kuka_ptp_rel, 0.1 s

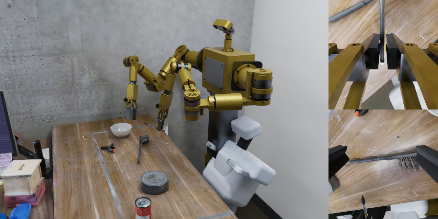R joints -41 96 101 -85 3 120 48, 524 -117 163, 17 32 -93, -54 -76 -36, 91. L joints 4 93 -15 -82 -74 99 -54, 391 43 163, 15 -14 -98, -70 -72 0, 9. Camera 939 1615 883, -32 -88 -34, -94 34 0

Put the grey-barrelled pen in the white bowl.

R: PTP_REL {A1 0.45, A2 0.35, A3 -2.38, A4 2.56, A5 3.58, A6 -1.02, A7 4.19}
L: GRIP(0.0)
